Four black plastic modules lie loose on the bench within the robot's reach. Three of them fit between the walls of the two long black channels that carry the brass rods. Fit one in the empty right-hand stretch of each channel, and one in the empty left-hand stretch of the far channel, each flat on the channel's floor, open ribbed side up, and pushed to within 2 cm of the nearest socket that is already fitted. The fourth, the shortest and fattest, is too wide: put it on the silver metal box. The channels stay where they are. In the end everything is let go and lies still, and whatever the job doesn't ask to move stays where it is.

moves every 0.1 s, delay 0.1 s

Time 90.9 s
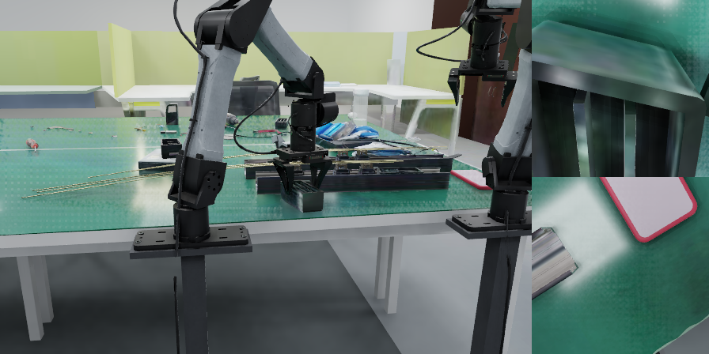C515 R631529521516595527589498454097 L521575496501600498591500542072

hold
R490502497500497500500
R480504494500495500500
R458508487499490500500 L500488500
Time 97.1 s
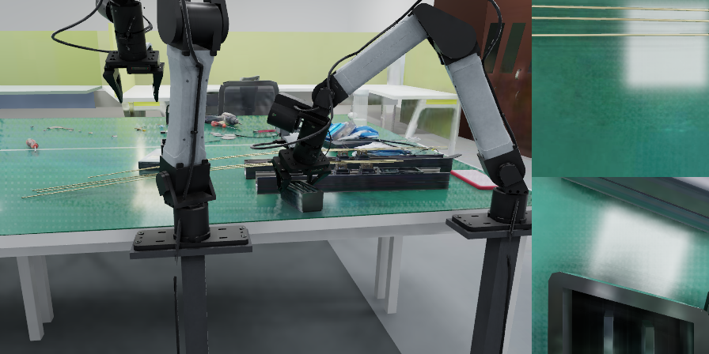C515 R517576502481588544590497543067 L431523495498594533599498512072

R500500500500500500460
R499500500500500500460
R499500500500500500460
R499500500500500500460
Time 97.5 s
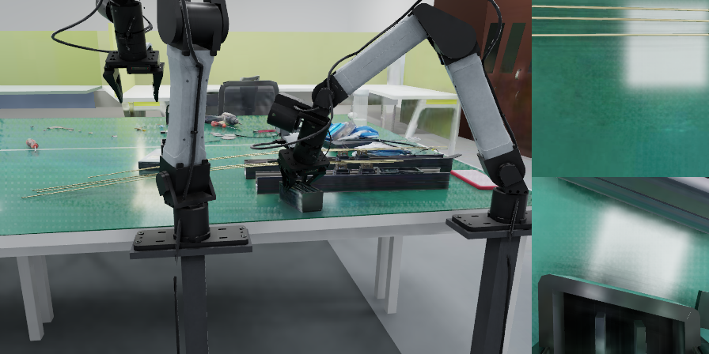C515 R517576502481588545590497543047 L431523495498594533599498512072

R499490500
R499480500
R500457501
R498435503500502503490
R502418510502507508490
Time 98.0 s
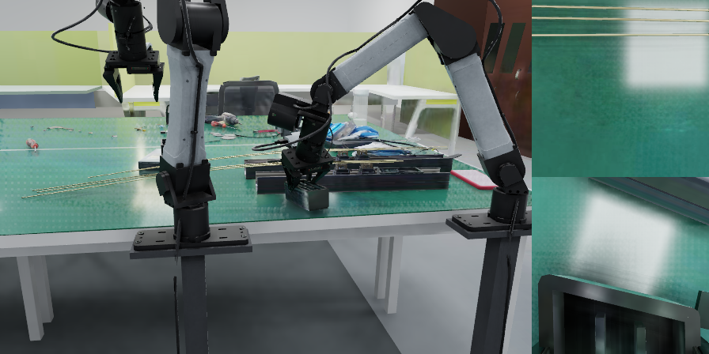C515 R521574501489590543590490543047 L431523495498594533599498512072

R507407517503512512490
R527420526504522512490
R544437536505530511490
R558457540505536509490
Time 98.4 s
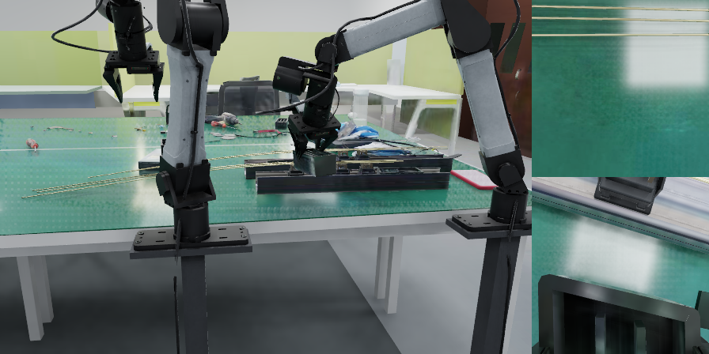C515 R527555505493590543594491533047 L431523495498594533599498512072

R564467542505539508490
R569476542505540506490
R571482541504540505490
R570486541505540505490
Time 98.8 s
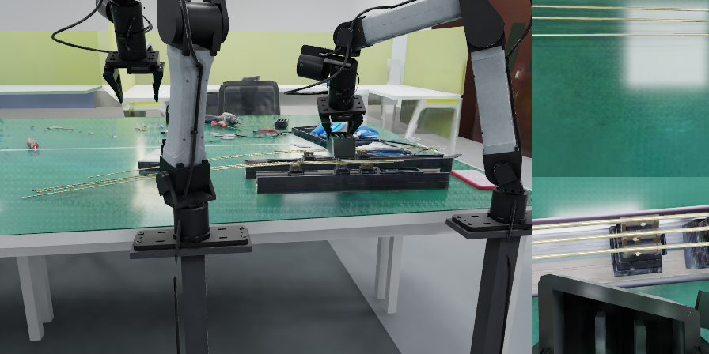C515 R548549518509589545600493495047 L431523495498594533599498512072

R570487541505540504490
R570488541505539504490
R569489542506539503490
R567492543506539502490
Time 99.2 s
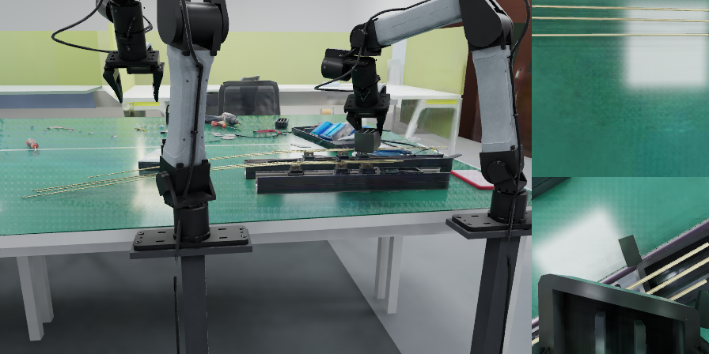C515 R571549532526589538589493454047 L431523495498594533599498512072

R564495544505538501490
R560498548505538501490
R560498549505538501490
R558499550506537501490
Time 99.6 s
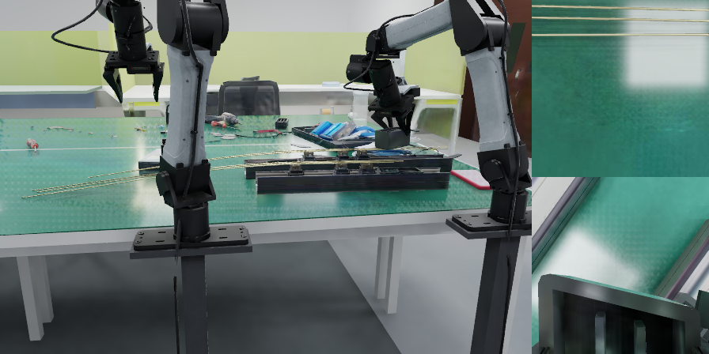C515 R593551545541588524562492422047 L431523495498594533599498512072

R557499549507536500490
R549499543506532500490
R543498538506529500490
R531496529506522500490
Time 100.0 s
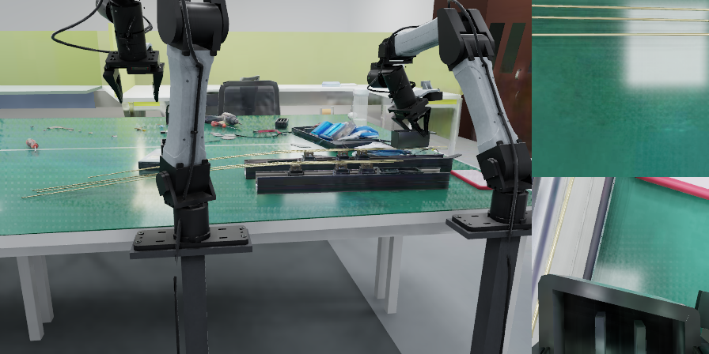C515 R611555560547588507530492405047 L431523495498594533599498512072

R522494522507517500490
R512492513506510499490
R506490507505506499490
R504489504504503499490
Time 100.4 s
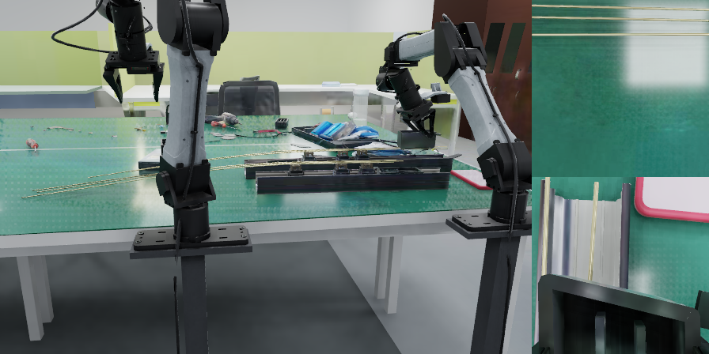C515 R617557566548588502515494401047 L431523495498594533599498512072

R504489503504503499490
R504490503503502499490
R504490503503502499490
R504492503503502499490
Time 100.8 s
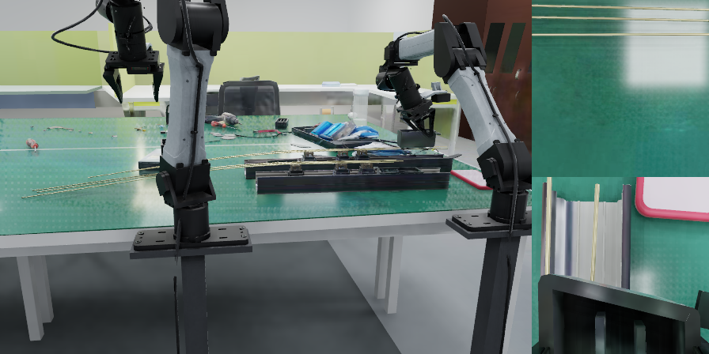C515 R617556566548588503514496401047 L431523495498594533599498512072

R504495501
R503497500
R502497500
R500497500
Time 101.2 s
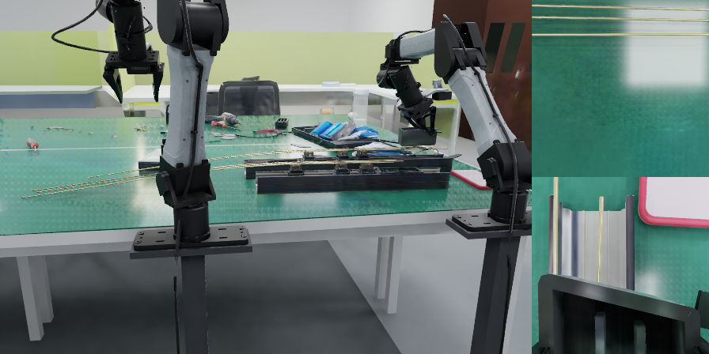C515 R618555567549587503512497401047 L431523495498594533599498512072

R500498500
hold
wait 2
R511499501501501500490
R522499503501502501490
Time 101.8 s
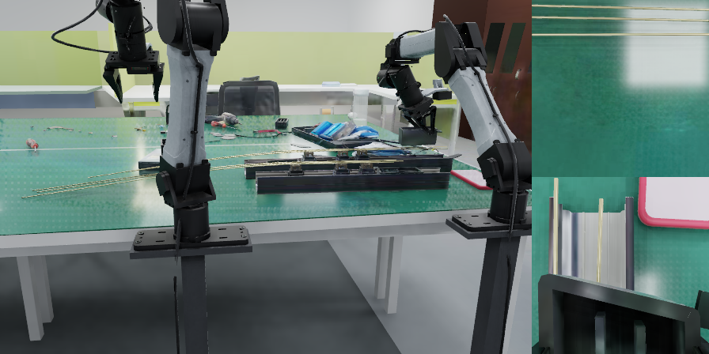C515 R619554567549587503512497401047 L431523495498594533599498512072

R546500505502505501490
R563500506503507500490
R575499505503508500490
R578495506504507500490
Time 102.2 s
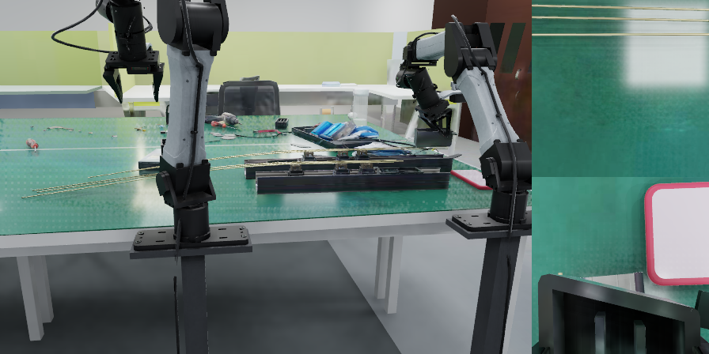C515 R635556570549587502501501400047 L431523495498594533599498512072

R575495506504506500490
R571495508504505500490
R555506511504503500490
R541522512502501500490
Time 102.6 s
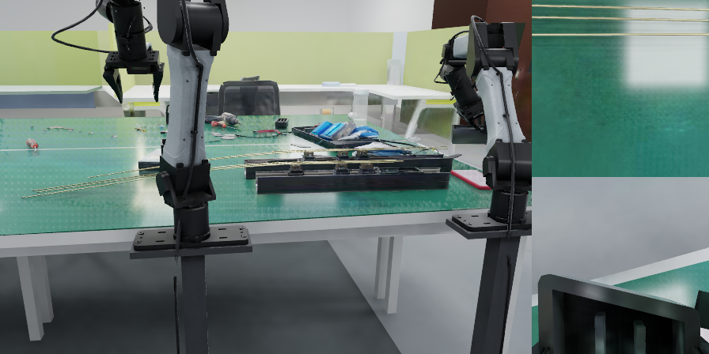C515 R662554571550587502488509401047 L431523495498594533599498512072

R519544507498499501490
R503555503496497502490
R490552497494496503490
R485545494493497503490
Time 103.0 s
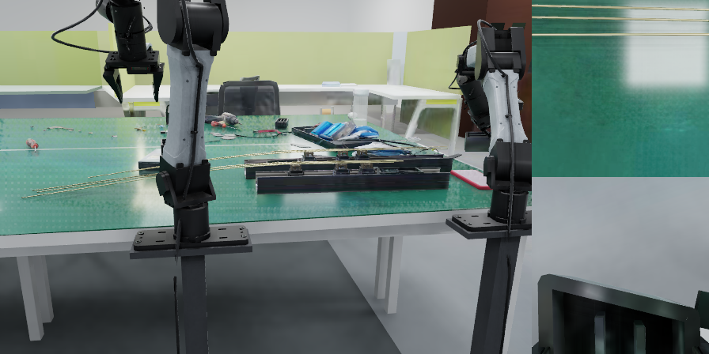C515 R672563574551586504485514402047 L431523495498594533599498512072

R486529497495497502490
R487520500497497502490
R489516500497497502490
R491515499497497502490
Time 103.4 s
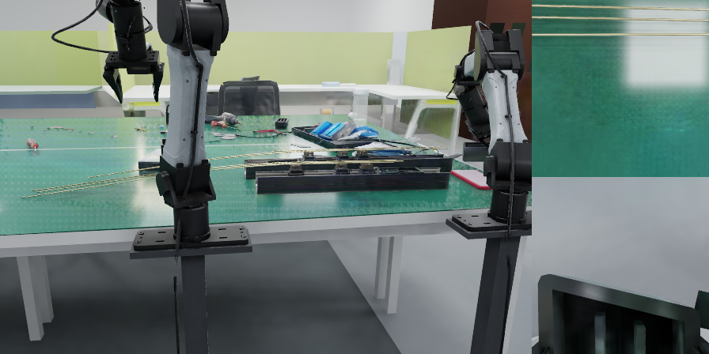C515 R671568573551586502486511402047 L431523495498594533599498512072

R491514499497498502490
R491514499497498502490
R492512500498498502490
R494510499498498502490
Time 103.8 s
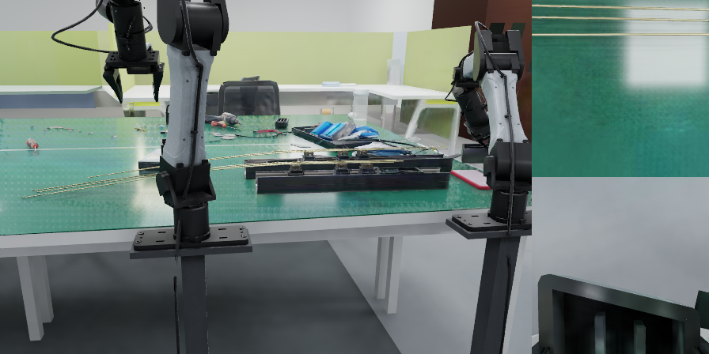C515 R669570572551586502486510401047 L431523495498594533599498512072

R497506500
R499502500
hold
hold
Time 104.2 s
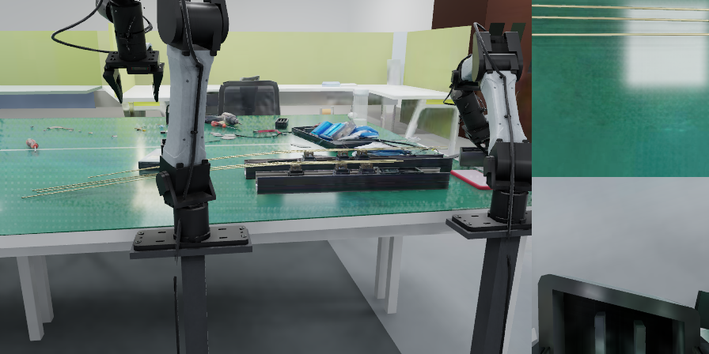C515 R668572572549587501487509401047 L431523495498594533599498512072

R494499501
R488499502
R482499503
R480499502
R482499502501502499490
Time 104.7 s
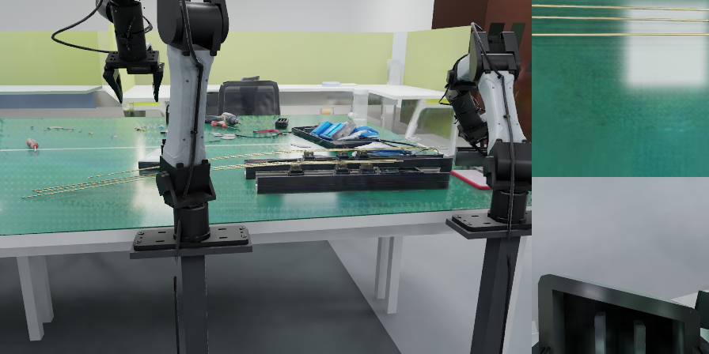C515 R664572574549587502490508401047 L431523495498594533599498512072

R485498501502503499490
R492498500502503499490
R498498498501503499490
R502498492497502499490
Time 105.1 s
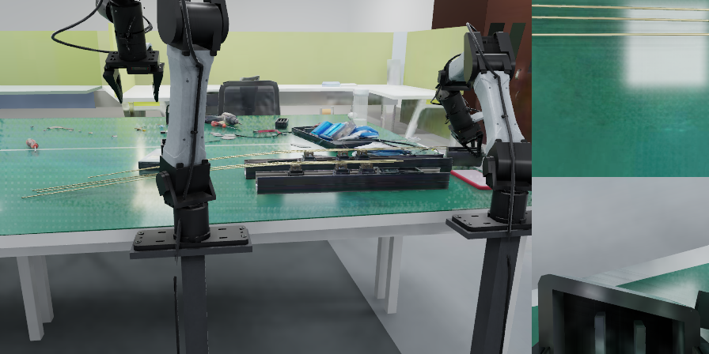C515 R659572575549587504490510401047 L431523495498594533599498512072

R503499488494500499490
R504499487493498499490
R505498488493497499490
R505498490494498499490
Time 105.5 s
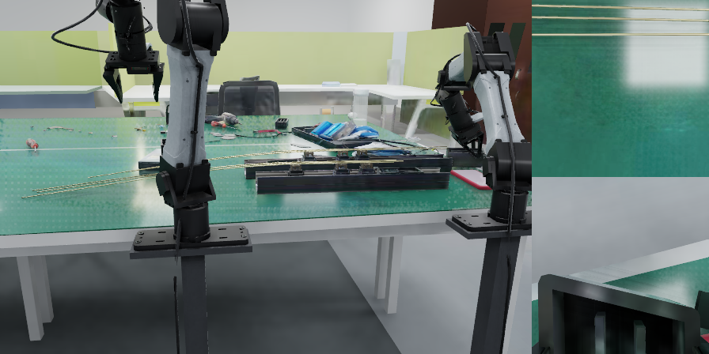C515 R658573573548588500491505401047 L431523495498594533599498512072

R505497492496499499490
R505497495
R505497496
R504497496
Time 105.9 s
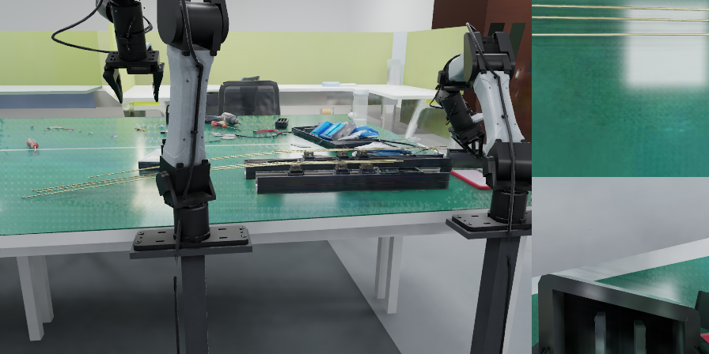C515 R658573572548588499493502400047 L431523495498594533599498512072

R504497496
R504497496
R503497496
R503497497
R503497497
R503497497
R502497500
R502498500
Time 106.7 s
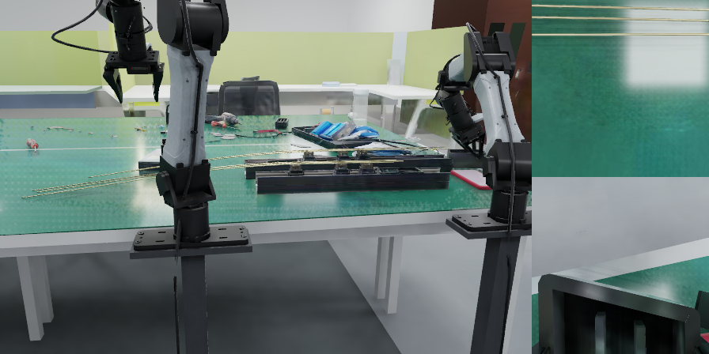C515 R658573571548587497493501400047 L431523495498594533599498512072

R502498500
R502498500
R502498500
R502498500
R502498500
R502498500
R502498500
R502498500
R502498500
R501498500
R501498500
R501498500
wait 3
R495499503500498500490
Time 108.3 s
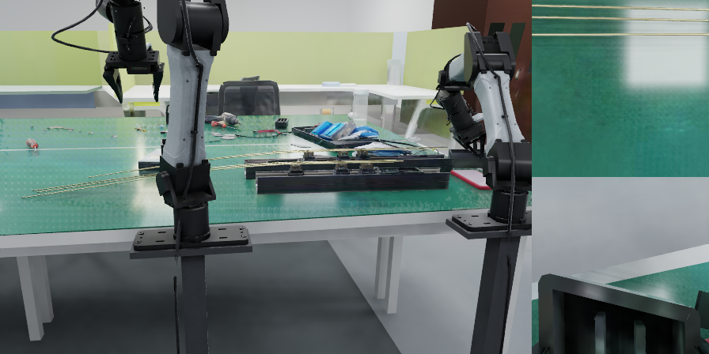C515 R659573570549587497493500400047 L431523495498594533599498512072

R492499505500495501490
R488499508500493501490
R484499510499491501490
R479499511499490501490
R475499512500489501490
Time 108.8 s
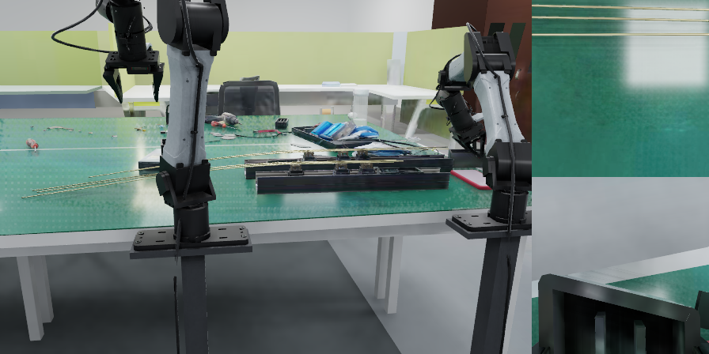C515 R659572571549587497497499400047 L431523495498594533599498512072

R469500512500489501490
R465501511500489503490
R465502508500492503490
R469503505500495503490
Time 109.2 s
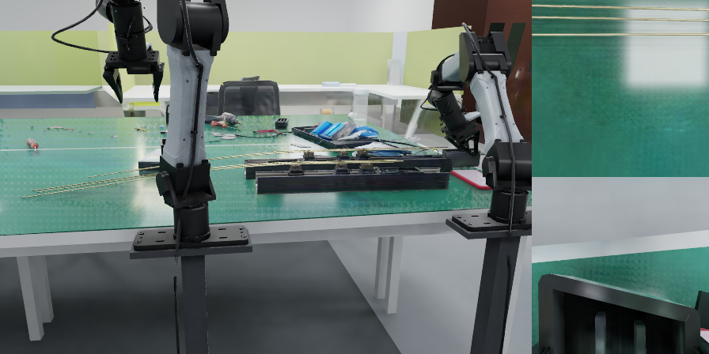C515 R654572573551586500506496400047 L431523495498594533599498512072

R477502505501497503490
R482502504502498503490
R485502504502499503490
R486502504502499503490
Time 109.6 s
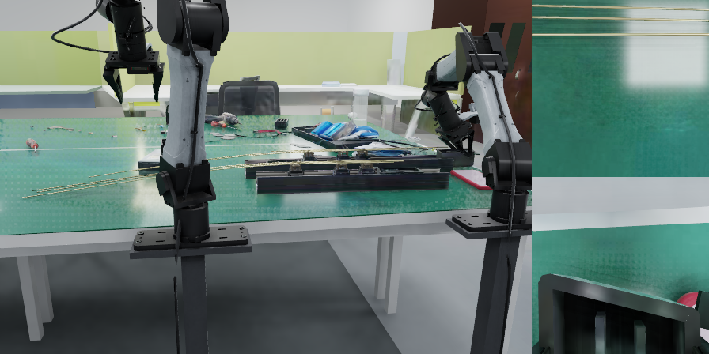C515 R651572573551586500509495401047 L431523495498594533599498512072

R486501505502499503490
R486501505502499503490
R487501505502499503490
R490501504502500503490
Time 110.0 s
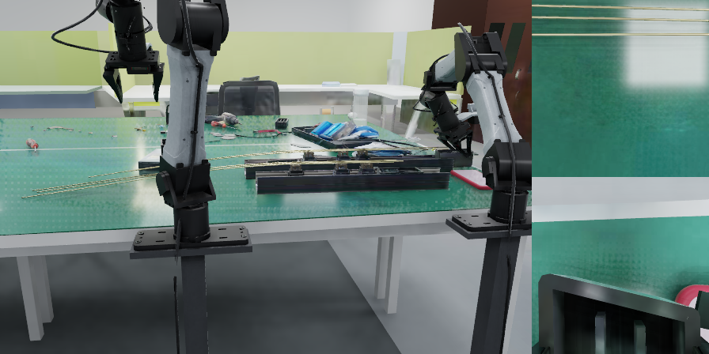C515 R649573573551586501511495401047 L431523495498594533599498512072

R495500503502501502490
R498500502
R498500502
R498500502
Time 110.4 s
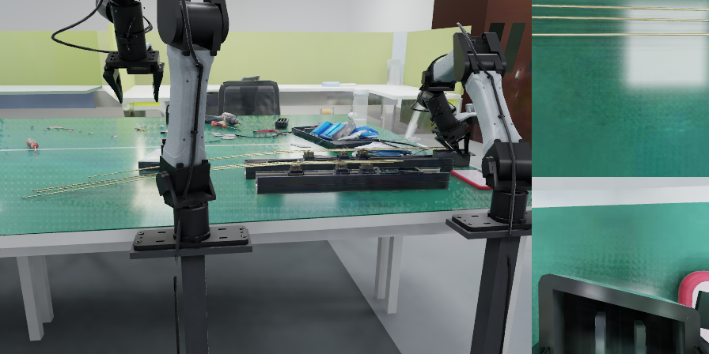C515 R648573573550587501511495401047 L431523495498594533599498512072

R498500502
R498500502
R498500502
R498500502
R498499502
R499499502
R499499502
R499499502
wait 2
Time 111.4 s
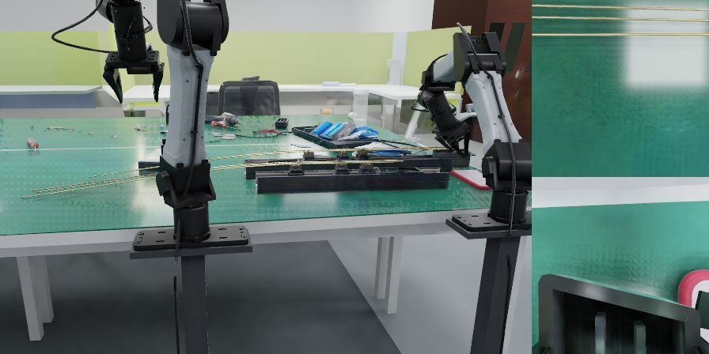C515 R648573573549587501510496401047 L431523495498594533599498512072

hold
hold
hold
R500500500500500500528
